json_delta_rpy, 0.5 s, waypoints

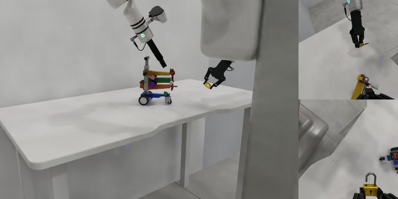R 244 -203 81, 34 49 -81, 74 40 55, 28. L 328 -4 176, -6 -60 -80, -86 44 -27, 0. Camera -465 763 318, 73 -63 -26, -65 -76 0

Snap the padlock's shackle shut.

{"right": {"position": {"x": -3.3, "y": 7.3, "z": 1.1}, "rotation": {"roll": 9.3, "pitch": 3.6, "yaw": -10.2}, "grip": 0.00}, "left": {"position": {"x": -9.8, "y": -52.2, "z": 17.1}, "rotation": {"roll": 9.1, "pitch": -0.4, "yaw": -9.2}}}
